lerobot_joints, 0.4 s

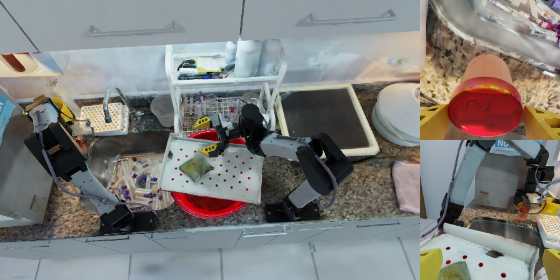R joints 34 88 40 47 -66 -7, 213 19 238, -17 98 0, 98 17 10, 80. L joints 34 114 91 -66 -4 104, 310 537 80, -2 8 -100, -94 -35 -1, 58. Camera -197 -5 967, 48 -1 -88, -6 -100 -2
{"right_j1.pos": 34.0, "right_j2.pos": 88.0, "right_j3.pos": 39.8, "right_j4.pos": 46.6, "right_j5.pos": -65.9, "right_j6.pos": -7.1, "right_grip.pos": 85, "left_j1.pos": 34.4, "left_j2.pos": 113.8, "left_j3.pos": 91.1, "left_j4.pos": -65.8, "left_j5.pos": -4.2, "left_j6.pos": 103.9, "left_grip.pos": 61}

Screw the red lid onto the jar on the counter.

{"right_j1.pos": 34.0, "right_j2.pos": 88.0, "right_j3.pos": 39.8, "right_j4.pos": 46.6, "right_j5.pos": -65.9, "right_j6.pos": -7.0, "right_grip.pos": 85, "left_j1.pos": 34.3, "left_j2.pos": 114.3, "left_j3.pos": 88.7, "left_j4.pos": -64.0, "left_j5.pos": -5.7, "left_j6.pos": 103.9, "left_grip.pos": 43}
